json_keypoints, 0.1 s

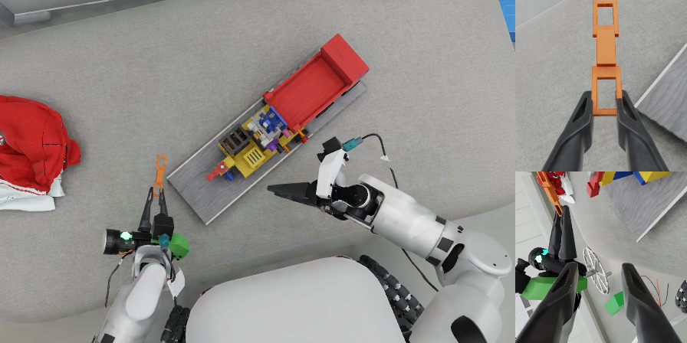R 246 -46 115, 32 82 -48, -31 -39 -87, 26. L 284 160 80, 92 -20 -33, -31 -89 -33, 14. Camera 204 9 1023, 9 -3 -100, -22 -97 1
{"right": {"points": [208.0, -143.9, 172.3, 253.3, -36.9, 134.5, 239.2, -55.0, 94.5]}, "left": {"points": [173.2, 183.2, 120.0, 278.9, 144.5, 74.9, 289.3, 175.0, 86.1]}}

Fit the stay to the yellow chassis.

{"right": {"points": [208.3, -144.0, 172.2, 253.6, -36.9, 134.7, 239.4, -55.2, 94.2]}, "left": {"points": [164.9, 168.3, 126.3, 272.4, 129.5, 88.6, 279.5, 146.3, 96.8]}}
